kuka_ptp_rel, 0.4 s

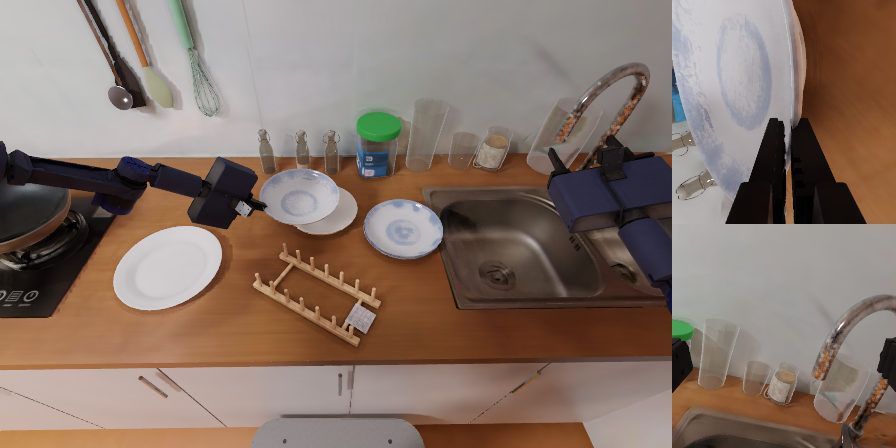R joints -99 65 113 -143 26 42 -7, 518 -425 352, 99 1 11, -2 -96 29, 82. L joints -20 59 55 -91 -8 -11 -6, 613 187 126, 39 -60 -70, -41 56 -72, 3. Base. Head 0 47. Camera 46 -2 672, 68 1 -73, 0 -100 0

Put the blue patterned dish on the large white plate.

L: PTP_REL {A1 -3.20, A2 -14.10, A3 3.36, A4 -8.85, A5 5.83, A6 -0.76, A7 3.03}
L: GRIP(0.0)
